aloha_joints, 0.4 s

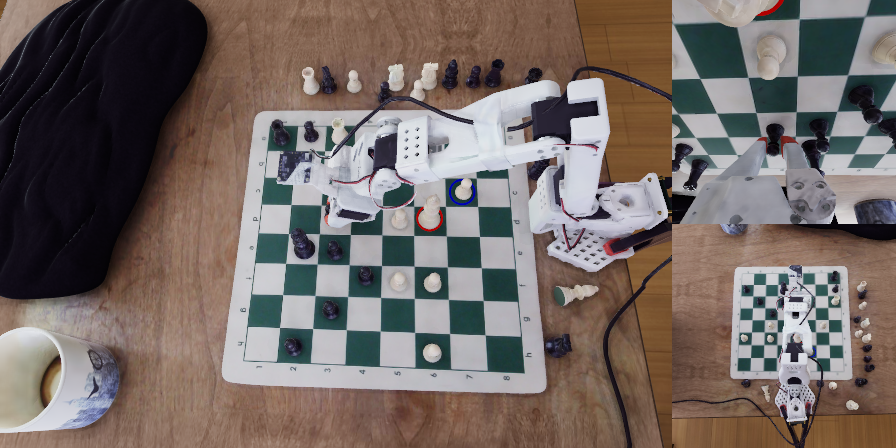R joints 6 15 13 38 91, 270 -25 31, 42 -7 -91, 13 99 -1, 11. Camera 226 196 575, 7 -36 -93, -99 5 -9
[0.100, 0.256, 0.232, 0.660, 1.588, 0.09]

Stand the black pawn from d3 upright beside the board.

[-0.055, -0.028, 0.332, 0.842, 1.583, 0.04]
